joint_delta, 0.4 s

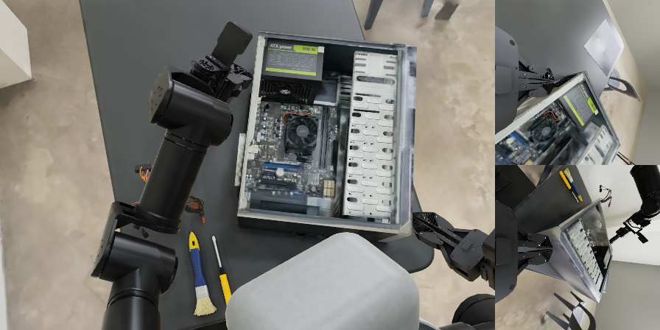R joints 63 -6 -35 -132 -9 4 50, 198 -317 140, 71 42 -57, 52 -86 1, 0. L joints -46 1 -37 -74 -7 65 -38, 598 -54 136, 38 -48 -79, -80 -60 -2, 0. Camera 150 50 1141, 23 -6 -97, -24 -97 0

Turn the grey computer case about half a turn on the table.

R502498496502491496509501 L498500497498505499488500
